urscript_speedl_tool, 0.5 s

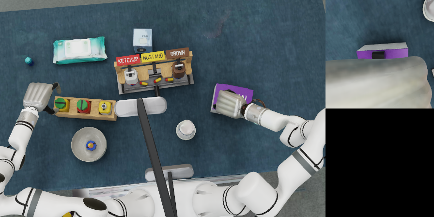R 248 1442 277, 19 98 -6, -93 20 30, 58, tips -21 88 129, -33 140 146, -32 81 87, -42 81 67, -56 83 54. L -376 1411 293, 42 91 -3, 8 0 100, 54, tips -2 88 128, 12 138 147, 18 80 84, 35 78 77, 50 82 63. Camera 1569, 0 98 19, 100 0 0

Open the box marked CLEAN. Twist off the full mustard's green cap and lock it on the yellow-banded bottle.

speedl(in_tool([-0.002, -0.001, 0.045, 0.00, 0.00, -0.01]), a=5) # right
rq_move(116) # right
set_thumb([0.000, 0.000, 0.000]) # right
set_index([0.000, 0.000, 0.000]) # right
set_middle([0.000, 0.000, 0.000]) # right
set_ring([0.000, 0.000, 0.000]) # right
set_little([0.000, 0.000, 0.000]) # right
speedl(in_tool([0.020, 0.001, 0.044, 0.00, 0.00, 0.00]), a=5) # left
rq_move(106) # left
set_thumb([0.000, 0.000, 0.000]) # left
set_index([0.000, 0.000, 0.000]) # left
set_middle([0.000, 0.000, 0.000]) # left
set_ring([0.000, 0.000, 0.000]) # left
set_little([0.000, 0.000, 0.000]) # left
